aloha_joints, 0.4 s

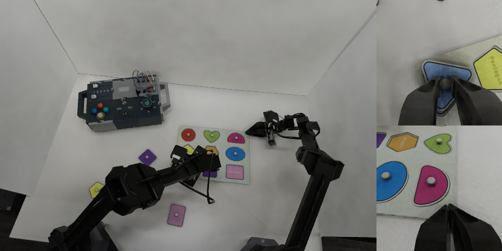R joints -18 65 -30 51 87 -131, 500 -272 16, -7 85 -52, 100 8 -1, 0. L joints -55 45 -7 25 72 -139, 313 -7 34, 15 46 -87, 95 -32 -1, 12. Camera 61 -32 934, 44 3 -90, 9 -100 1
[-0.956, 0.785, -0.121, 0.444, 1.253, -2.424, 0.18, -0.322, 1.142, -0.529, 0.898, 1.524, -2.285, 0.00]

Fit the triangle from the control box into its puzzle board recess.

[-0.976, 0.818, -0.160, 0.436, 1.258, -2.436, 0.00, -0.321, 1.145, -0.518, 0.888, 1.511, -2.292, 0.00]
